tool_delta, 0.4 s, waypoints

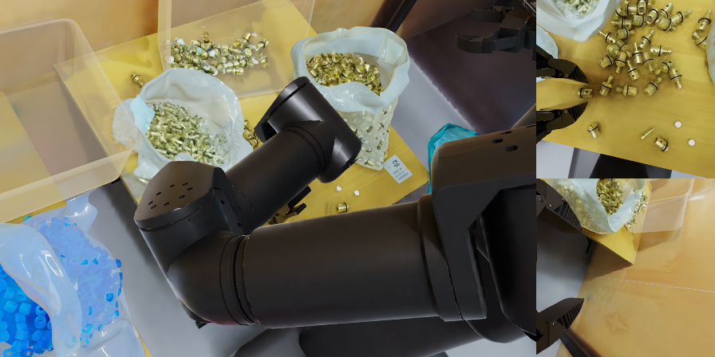R 609 693 825, -68 56 47, 56 -1 83, 94. L 223 850 406, 6 100 6, 71 0 -70, 29. Camera 884, 22 85 48, 97 -25 0

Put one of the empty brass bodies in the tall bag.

L498502516499500500499
